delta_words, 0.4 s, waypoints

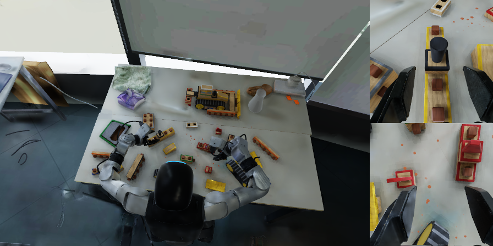R 154 1021 429, -45 89 13, 31 2 95, 51. L -151 1046 539, 73 52 44, 52 -1 -85, 51. Camera 1107, 0 86 51, 100 0 0

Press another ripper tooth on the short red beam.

R left 4 down 6 near 38 tipaway 1 ccw 5 tipleft 1 open 1 L right 0 tipaway 0 close 1
